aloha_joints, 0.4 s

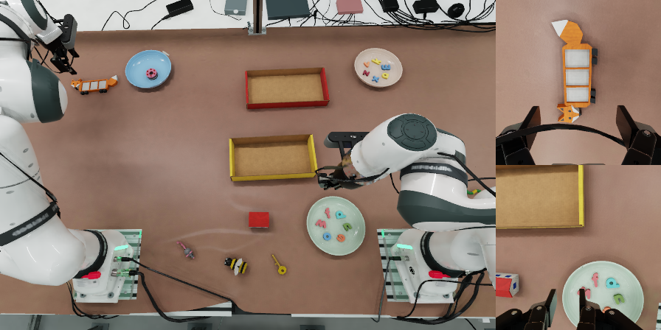R joints 87 -33 -28 -160 -19 134 73, 172 -201 211, 2 9 -100, 2 -100 -9, 29. L joints 165 -45 -140 -85 -30 119 115, 686 709 138, -1 0 -100, -100 -10 1, 80. Camera -12 26 938, 33 2 -94, -1 -100 -2
[2.888, -0.778, -2.448, -1.491, -0.524, 2.081, 2.004, 0.90, 1.517, -0.583, -0.490, -2.801, -0.323, 2.336, 1.281, 0.33]

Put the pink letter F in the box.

[2.886, -0.773, -2.448, -1.497, -0.524, 2.082, 2.006, 0.90, 1.294, -0.472, -0.193, -2.935, -0.128, 2.463, 1.266, 0.34]
